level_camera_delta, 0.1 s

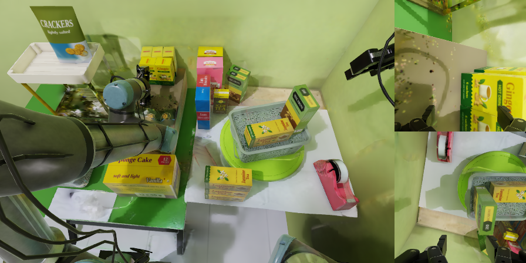R 370 347 370, -9 92 39, -98 -2 -19, 57. L -222 613 620, 6 64 77, 5 -77 64, 87. Camera 771, -4 85 53, 100 4 0

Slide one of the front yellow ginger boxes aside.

R500500500500500500499 L501503504499500500460
